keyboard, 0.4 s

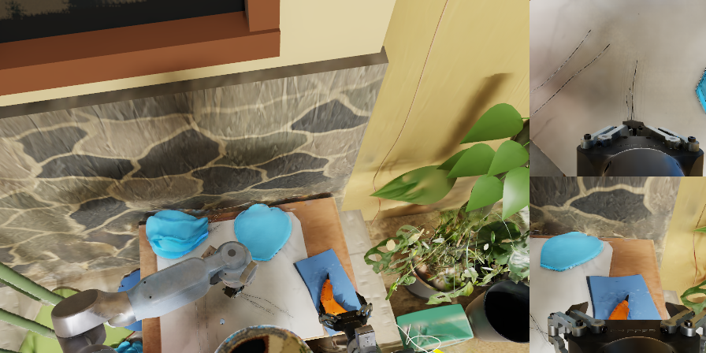R 190 1277 291, -17 59 79, 98 -1 22, 103. L -92 1337 321, 0 100 0, 57 0 82, 1. Camera 1384, -1 88 47, 100 1 0

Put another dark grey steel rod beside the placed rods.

L> a24 f1 s12 e16 x1
